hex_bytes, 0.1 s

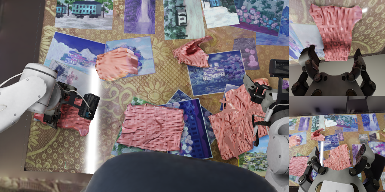R 316 823 226, 4 56 83, 100 0 -5, 121. L -247 989 176, 1 100 0, -27 0 -96, 109. Camera 1029, 0 98 21, 100 0 0

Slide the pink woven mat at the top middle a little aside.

8008008008008008000007FA7FD8628008008001DC
